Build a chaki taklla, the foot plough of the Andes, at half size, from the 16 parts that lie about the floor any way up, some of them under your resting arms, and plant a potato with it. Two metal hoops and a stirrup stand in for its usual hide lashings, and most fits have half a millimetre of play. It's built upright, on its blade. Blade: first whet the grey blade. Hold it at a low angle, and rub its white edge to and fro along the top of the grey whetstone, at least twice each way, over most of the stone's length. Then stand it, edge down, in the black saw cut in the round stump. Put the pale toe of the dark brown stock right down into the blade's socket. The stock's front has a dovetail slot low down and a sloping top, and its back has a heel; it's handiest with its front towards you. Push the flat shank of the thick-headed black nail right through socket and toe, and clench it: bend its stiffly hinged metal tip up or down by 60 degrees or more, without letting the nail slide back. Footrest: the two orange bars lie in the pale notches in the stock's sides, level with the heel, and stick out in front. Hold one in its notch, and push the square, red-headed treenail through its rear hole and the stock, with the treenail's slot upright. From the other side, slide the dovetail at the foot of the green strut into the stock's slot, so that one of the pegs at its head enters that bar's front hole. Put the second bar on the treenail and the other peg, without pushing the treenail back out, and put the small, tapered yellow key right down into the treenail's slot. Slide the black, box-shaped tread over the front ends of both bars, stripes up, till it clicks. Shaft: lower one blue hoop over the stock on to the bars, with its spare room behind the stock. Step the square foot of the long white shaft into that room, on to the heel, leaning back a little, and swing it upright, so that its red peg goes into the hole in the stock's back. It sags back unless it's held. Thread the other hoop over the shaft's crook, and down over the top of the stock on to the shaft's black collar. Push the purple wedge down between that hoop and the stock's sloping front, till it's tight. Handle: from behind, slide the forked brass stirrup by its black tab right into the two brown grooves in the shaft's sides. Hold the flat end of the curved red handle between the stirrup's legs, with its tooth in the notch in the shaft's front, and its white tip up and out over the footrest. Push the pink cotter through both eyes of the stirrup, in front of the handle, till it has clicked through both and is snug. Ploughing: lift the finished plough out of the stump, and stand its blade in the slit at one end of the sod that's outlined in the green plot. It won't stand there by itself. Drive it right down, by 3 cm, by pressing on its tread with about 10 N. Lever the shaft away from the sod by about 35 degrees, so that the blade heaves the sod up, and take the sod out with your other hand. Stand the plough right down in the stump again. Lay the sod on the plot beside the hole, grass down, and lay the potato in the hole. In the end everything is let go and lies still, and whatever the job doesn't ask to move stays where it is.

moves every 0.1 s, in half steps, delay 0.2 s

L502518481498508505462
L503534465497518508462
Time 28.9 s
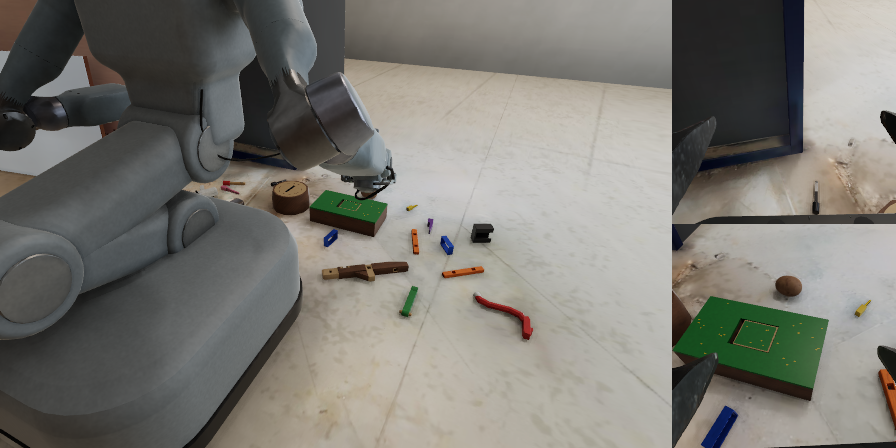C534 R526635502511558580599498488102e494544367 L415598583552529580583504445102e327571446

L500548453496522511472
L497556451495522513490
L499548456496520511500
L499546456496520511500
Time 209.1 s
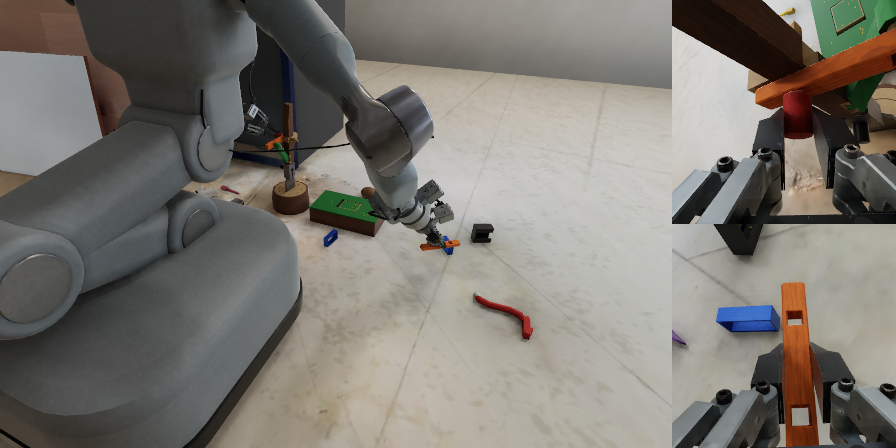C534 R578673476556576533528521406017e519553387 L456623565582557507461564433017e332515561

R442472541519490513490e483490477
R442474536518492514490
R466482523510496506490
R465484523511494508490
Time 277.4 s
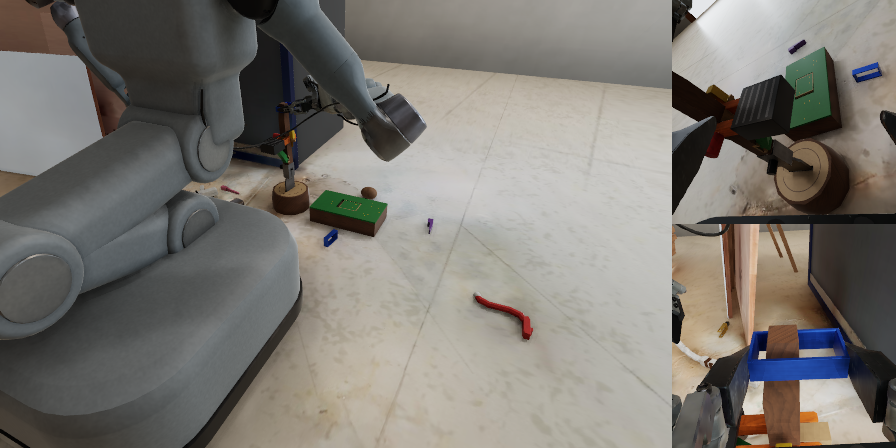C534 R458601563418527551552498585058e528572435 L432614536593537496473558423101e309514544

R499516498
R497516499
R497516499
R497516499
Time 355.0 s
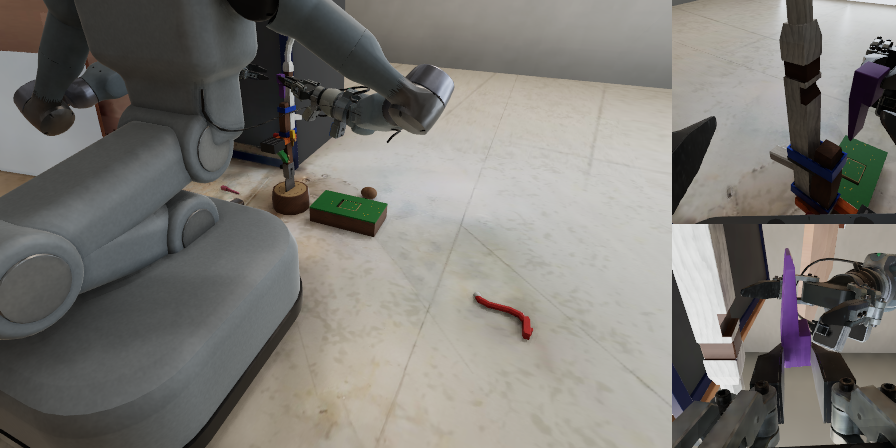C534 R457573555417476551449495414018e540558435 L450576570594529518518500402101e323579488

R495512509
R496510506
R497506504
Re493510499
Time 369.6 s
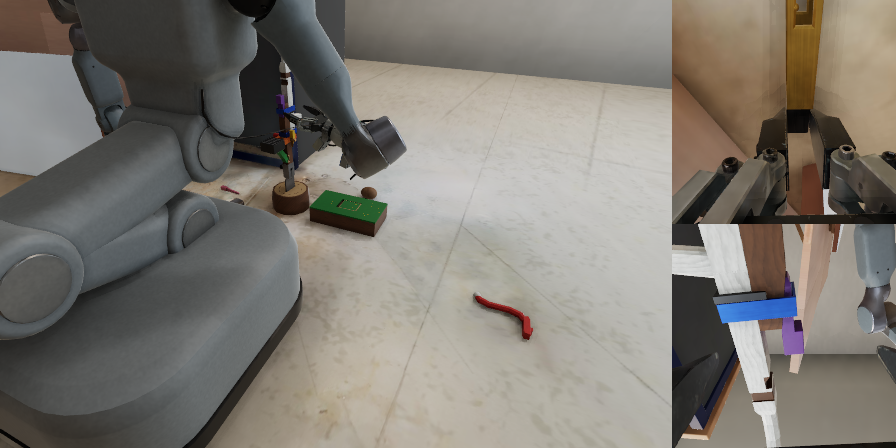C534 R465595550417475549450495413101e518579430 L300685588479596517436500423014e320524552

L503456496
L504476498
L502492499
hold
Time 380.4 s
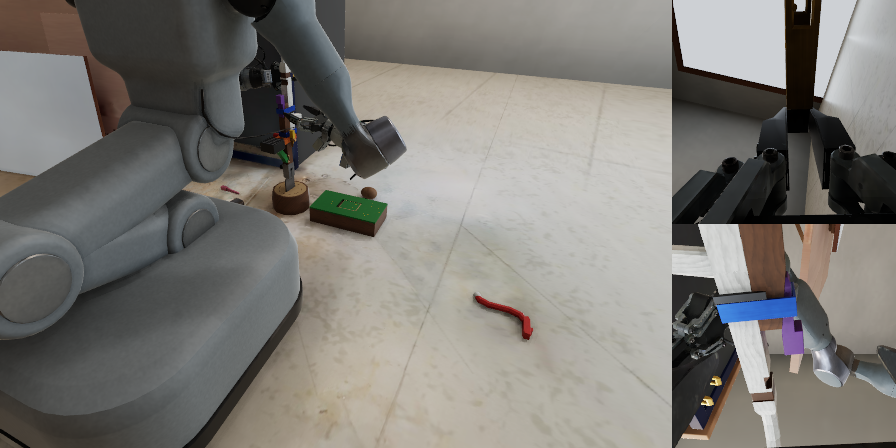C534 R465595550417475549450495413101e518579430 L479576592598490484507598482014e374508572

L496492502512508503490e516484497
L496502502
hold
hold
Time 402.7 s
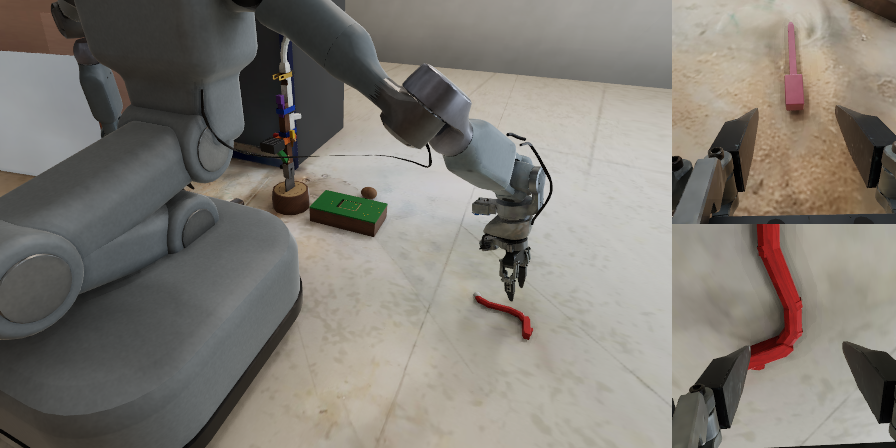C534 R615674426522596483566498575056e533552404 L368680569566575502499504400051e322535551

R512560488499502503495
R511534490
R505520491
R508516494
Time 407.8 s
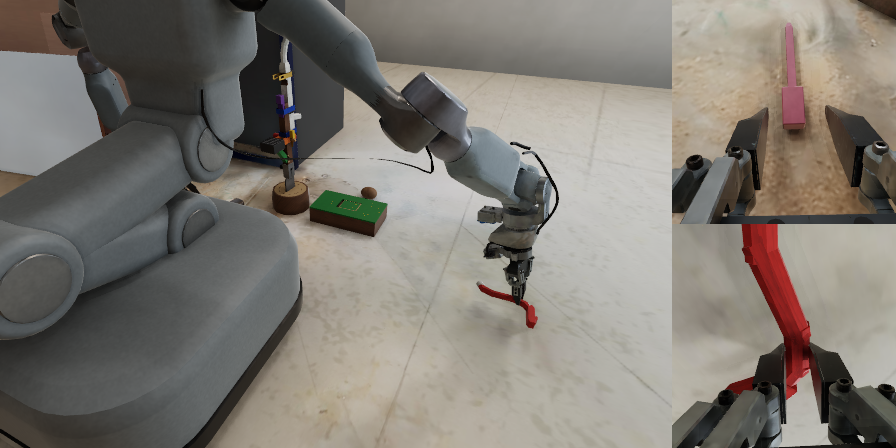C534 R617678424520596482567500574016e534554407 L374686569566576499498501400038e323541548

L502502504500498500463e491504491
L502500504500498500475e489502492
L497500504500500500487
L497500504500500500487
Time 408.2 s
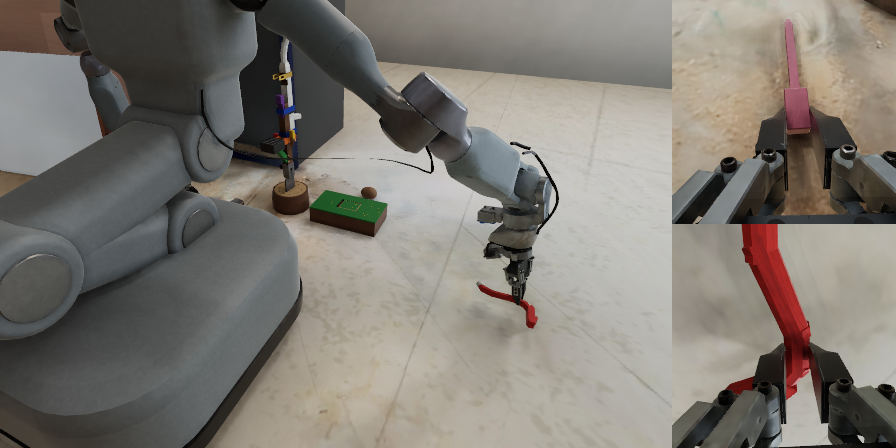C534 R617678424520596482567500574016e534554407 L375688569565576499499500400015e323543548

L499500503502500499487
L501476502
L501454502
L501448506
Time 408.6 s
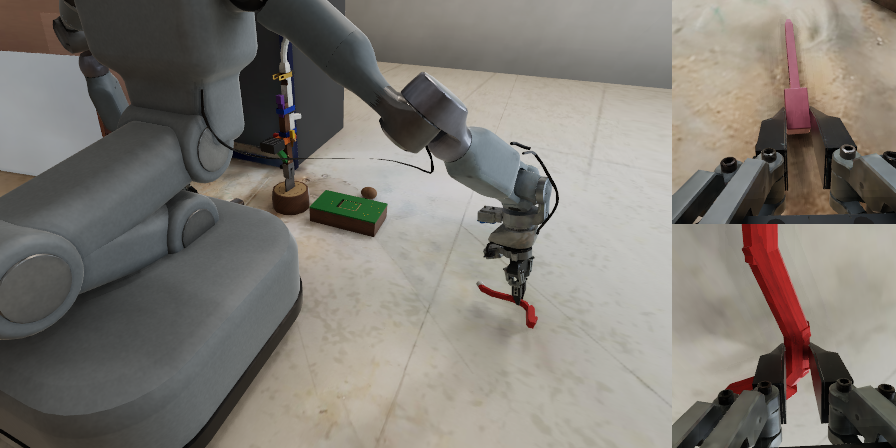C534 R617678424520596482567500574016e534554407 L375687569565576499498500400015e322542547

L505454502
L506472499e477478489
L504490498e487494491
hold
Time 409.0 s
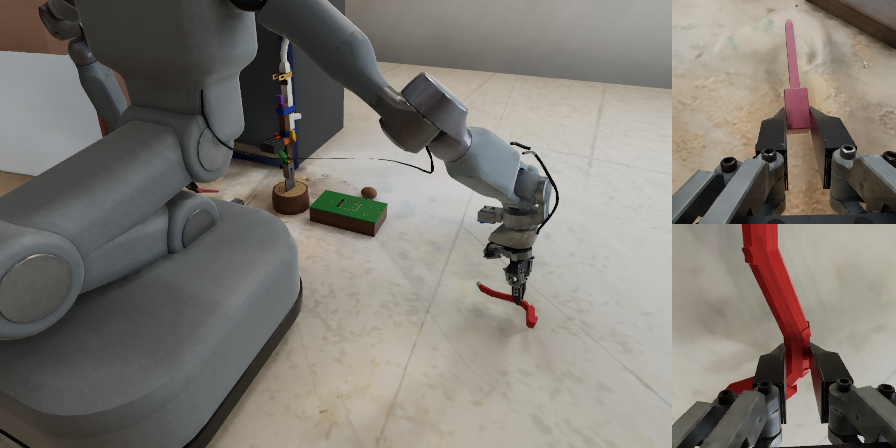C534 R617678424520596482567500574016e534554407 L375678569565576500498501400015e317534546

hold
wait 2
R478486515507496501490 L510480502508502498490
R457472531512492503490 L522460505516504497490
R447464538513488505490 L531448505521506492490
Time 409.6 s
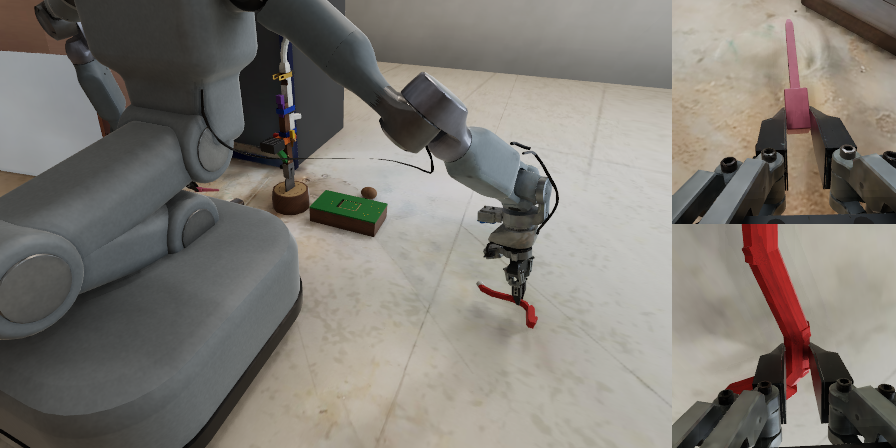C534 R616678424520597484567499575016e533553406 L375677569566576500498502400015e315533545

R443466543513488505490 L534446502521506492490
R444464542513490505490 L533446500519506493490
R462478527509494505490 L522466501511504495490
R465478525510492502490 L523466502513504494490
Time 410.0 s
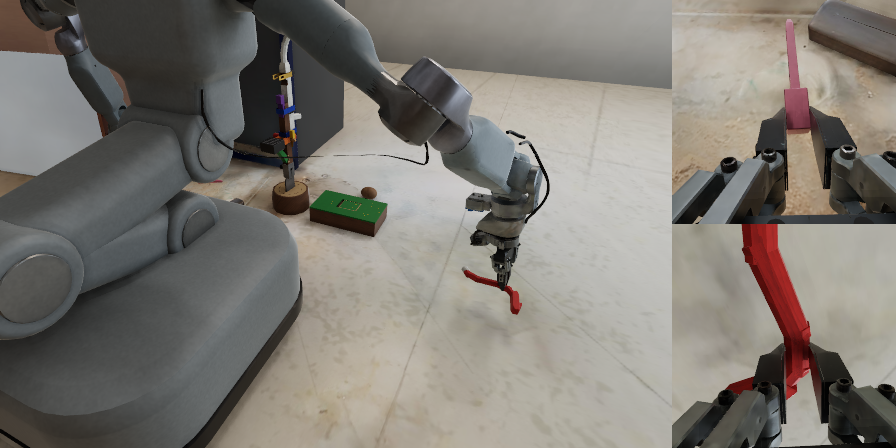C534 R606671431518598494562494578016e531546395 L380667570568573508494517402015e310527542

R454470533513490505490 L527456505519506493490
R444466540514490507490 L531446505521506492490
R464476528510494502490 L524462504513504494490
R462476527510492502490e492474477 L524462504513502494490
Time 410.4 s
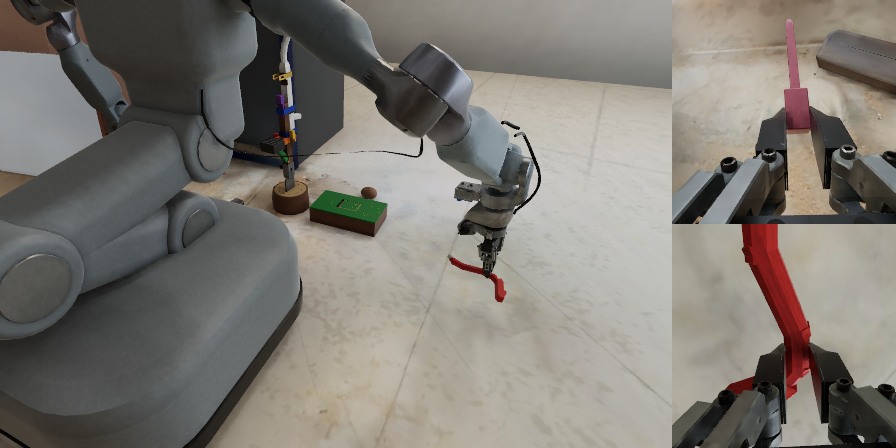C534 R598666437515599503558489581016e529540388 L385659570571569513490529405015e307523540

R449472533513492505490e487472473 L528454507520504495490
R443466538514490507490 L531446505521506492490
R462476527509494505490 L524462504513504494490
R459478526511494504490 L520464506514504496490
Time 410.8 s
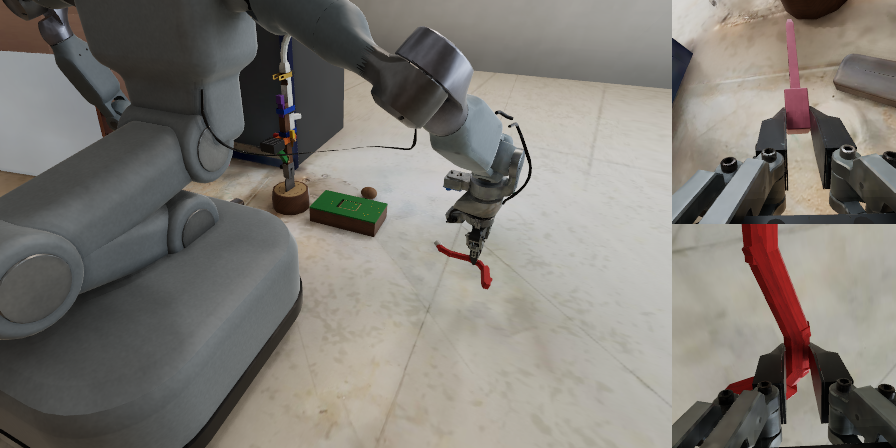C534 R590660444512599512553484583016e527535383 L390651571574564519488540409015e304520537

R449472533513492505490 L526454508519506493490
R440466537514490507490 L532444507521506492490
R462476527510494502490 L522464505514504496490
R463478524510494502490 L522462505513502494490
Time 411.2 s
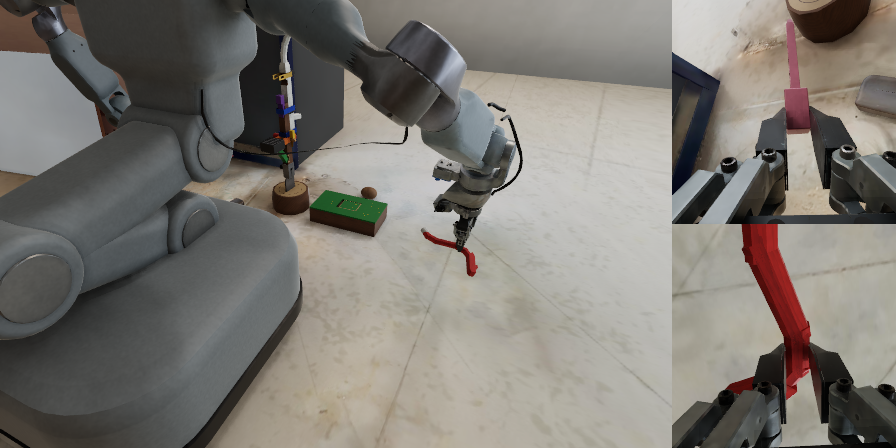C534 R581654450508598520549478584016e523533379 L395642571577559523486552415015e302518534

R450472530513492505490 L526454508519504493490
R443464538514490507490 L531446505521506492490
R462476527509494505490 L522464505514504496490
R463476524511494504490 L520464506514504496490
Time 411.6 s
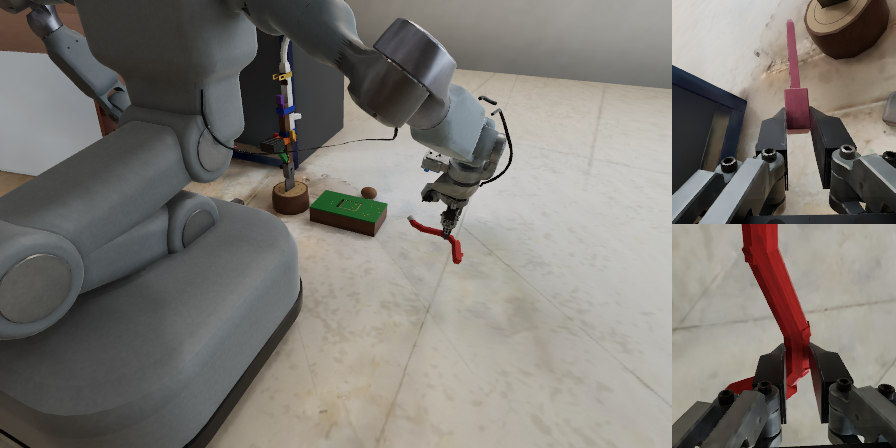C534 R572649456504596529545472585016e519532375 L399634572580553527485562423015e300516532

R450470530513492505490 L525452506519506493490
R442464536513492505490 L529444506521506492490
R462474527510494502490 L520464506514504496490
R462476527511494504490 L520464506514504496490
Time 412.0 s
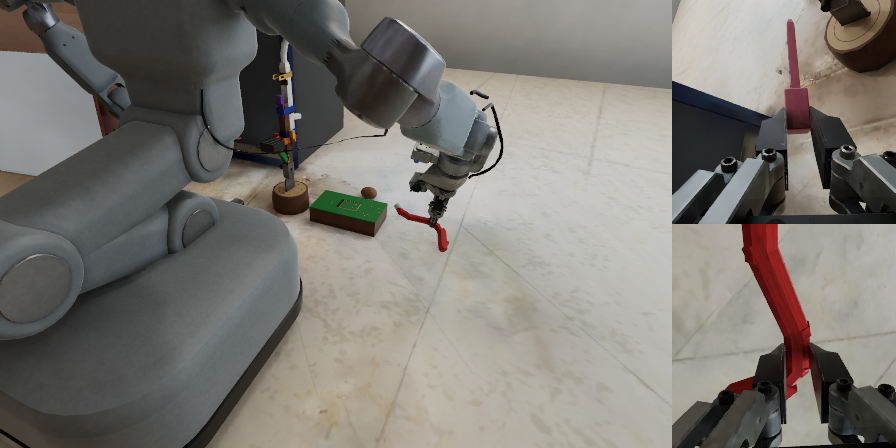C534 R563642463499593537541466585016e514531372 L405624572584546530484573433015e298514530

R453470531512492506490e488490488 L525454506519504493490
R445464537514490507490e485488487 L529444506523506492490
R463476524511494504490 L520464504514504496490
R462476522511496504490 L519464507513504494490
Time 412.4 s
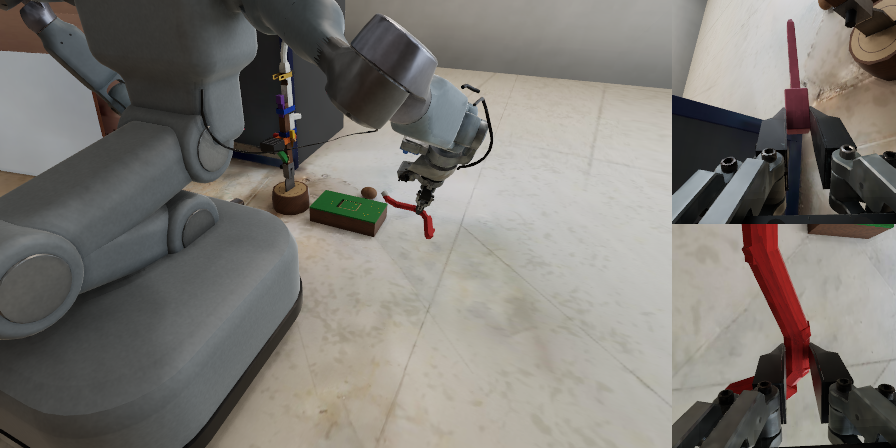C534 R555638469495590544538461584016e512530370 L409617573586540532484580442015e297513528

R453468531513492505490 L525452506519506493490
R443464538513490505490 L530446508522506494490
R463476524508494503490 L520462504514504496490
R461474525511494504490 L520462504513504494490
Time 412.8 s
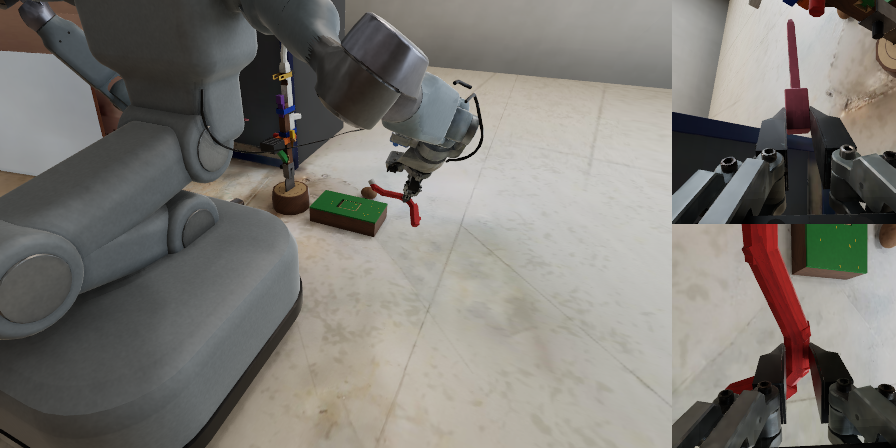C534 R547632475490586550534455583016e509530368 L413609573589533532485587452015e297512528

R453468531513492505490 L523454507519504493490
R443464538516492506490 L529444506523506492490
R464476526511494504490 L520464504514504496490
R462476522509494505490e498492496 L519464507514504496490
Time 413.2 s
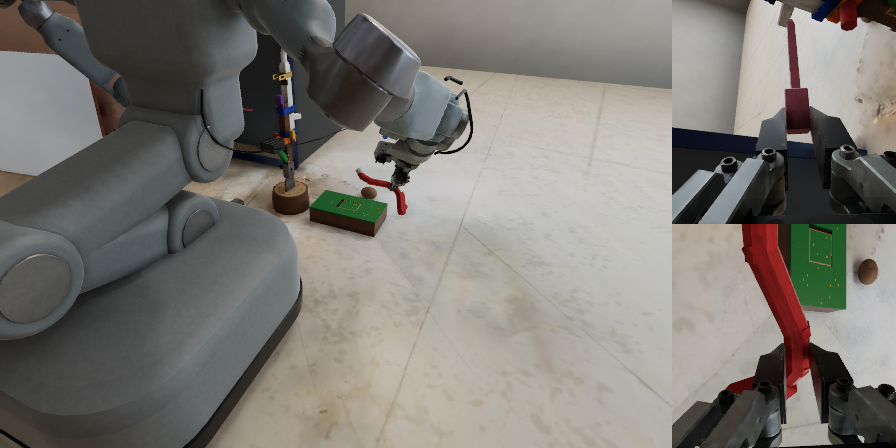C534 R538626481485581557531449581016e507530367 L418600573591526533487592464015e297512527

R453468531512492506490 L524454504519506493490
R443462538513490505490 L529444506521506492490
R461476525510494502490 L521464503514504496490
R458476524511494504490 L521462503515504495490
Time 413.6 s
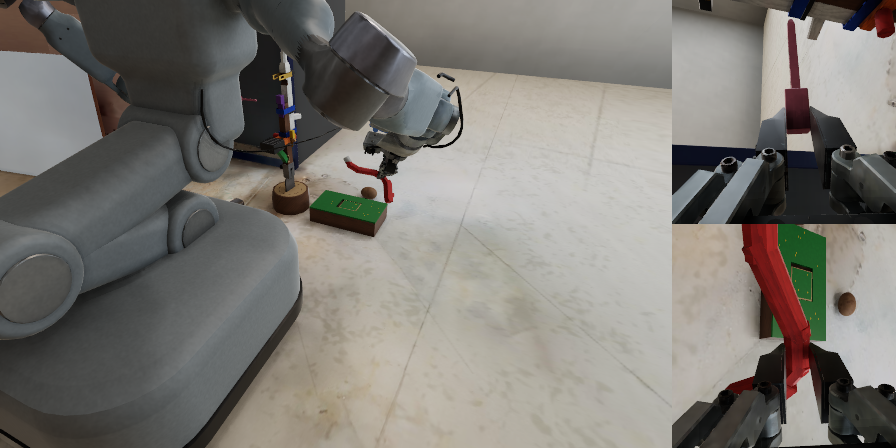C534 R530620487480576562528444578016e505529366 L422592574593519532489596476015e297512527

R450470530513492505490e502494499 L526454503519506493490
R443462538516490506490e507494501 L531444505521508492490
R459478521507492506490 L520462504514504496490
R460478523509494505490 L520466504514504496490
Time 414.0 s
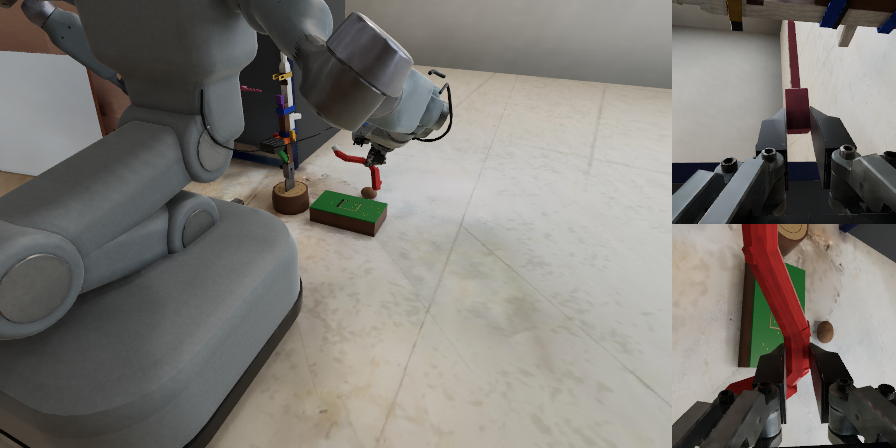C534 R521614494475569567526438574016e505529366 L427584574595512530492599488015e297512528

R451470532512492506490 L526462499515506495490
R440462537514490507490 L531454501517506494490
R461474525511492504490 L520468500511504495490
R461476525511492504490e513494505 L518482496505502496490
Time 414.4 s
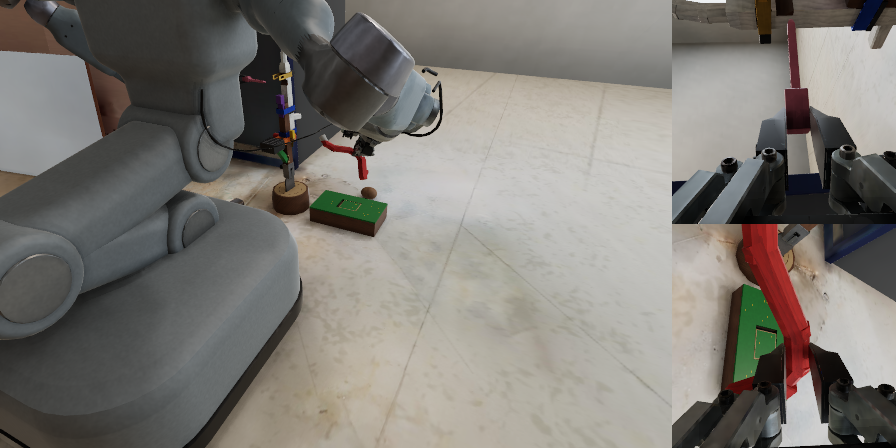C534 R512609499469563571524433571016e506529366 L431576574596506527494600499015e298512529

R451470532512492503490e519494507 L523492492
R439464535513490505490 L526492485502500499490
R459476521509494505490 L517494490
R463476524509494505490 L506498495
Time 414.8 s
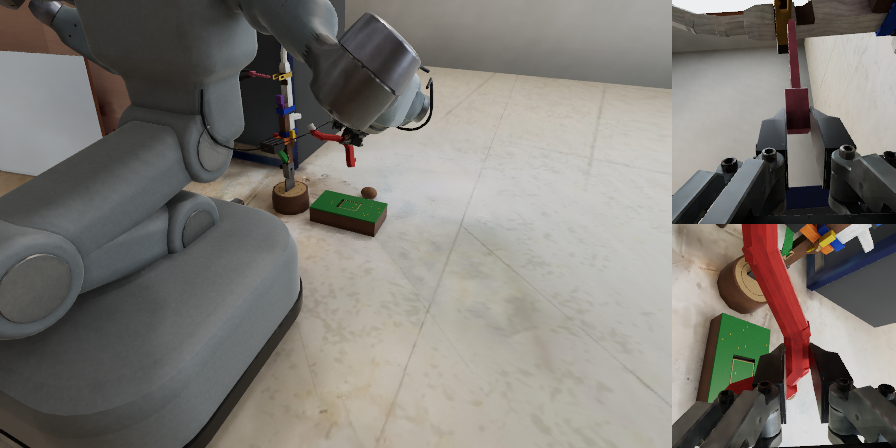C534 R504603506463556574522428566016e508530368 L436573573596503526496600503014e299513530

R451470532512492506490
R441462539516490506490e527504516
R460474523510492502490e524494513
R461476521508492503490
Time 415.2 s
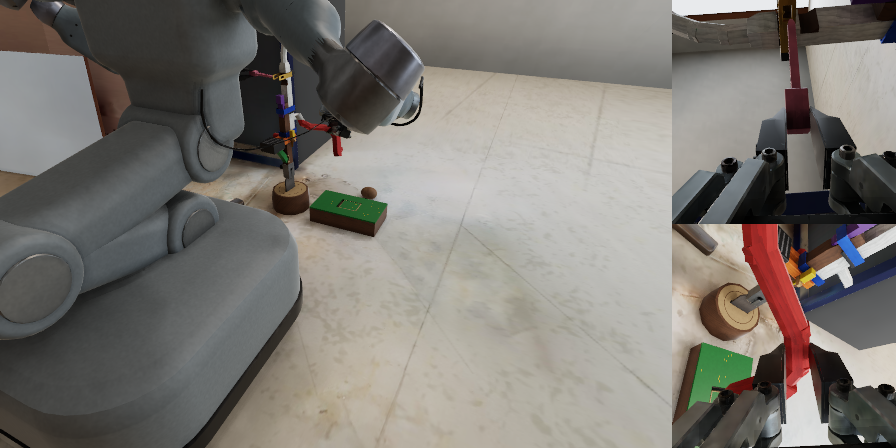C534 R495597512457549576521423561016e510532370 L437572572596503526496600504014e299513531

R453470531512492506490
R443462538514490507490
R462476522509494505490
R462474522510494502490
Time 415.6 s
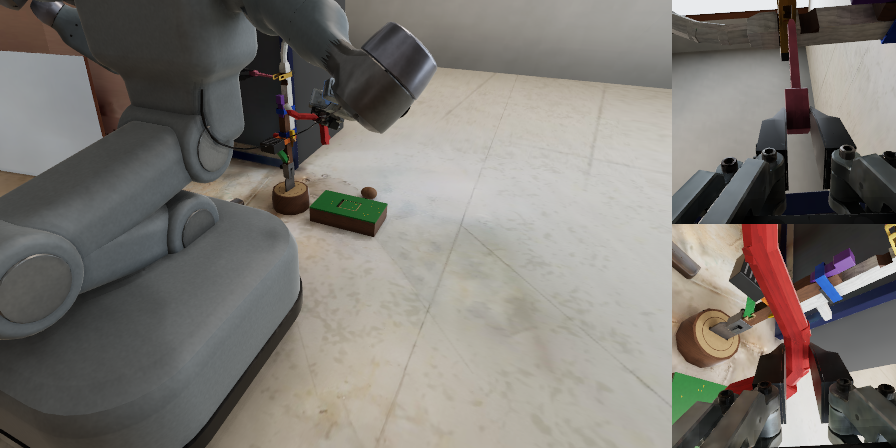C534 R486591517452542577520419556016e515533373 L437572572596503526496600504014e299513531

R453470531512492503490e535504528
R440460537516490506490e544506537
R461478521509492505490
R462476522509492505490
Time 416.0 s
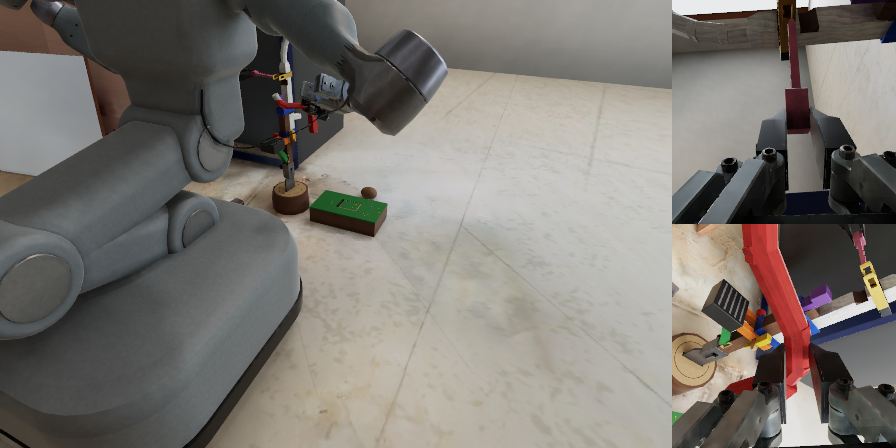C534 R476584525446533578519415549016e520536378 L437572572596503526496600504014e299513531

R453468531512492506490
R445462537513490505490
R462474522511494504490
R463474524511494504490
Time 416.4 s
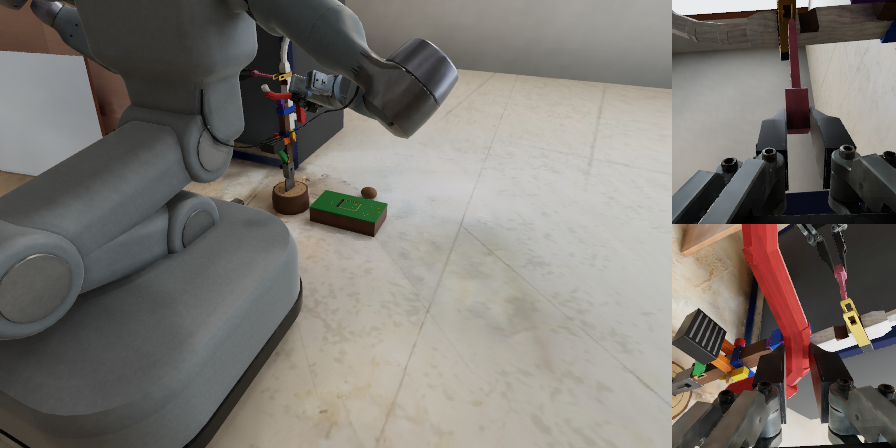C534 R467579530441525576519412543016e525540384 L437572572596503526496600504014e299513531

R452468529512492506490e512540539
R446462536514490507490e509552547
R463476524509494505490
R471480523508494503490
